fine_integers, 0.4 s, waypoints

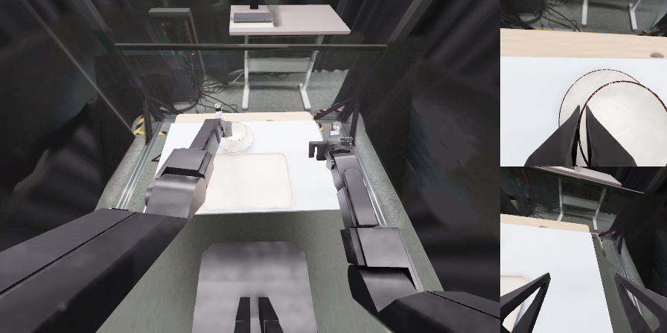R 617 -273 137, 87 -9 -49, -1 -98 17, 99. L 746 145 54, 58 -8 -81, -1 -100 9, 8. Base. Camera 219 27 630, 50 -1 -87, 0 -100 1
61679,-27349,13672,25812,1240,14969,9902,74580,14494,5447,29073,320,9378,848,0,0,0

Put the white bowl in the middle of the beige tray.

61679,-27348,13671,25812,1240,14969,9902,74431,14753,5506,29225,245,9179,0,-2,0,-1
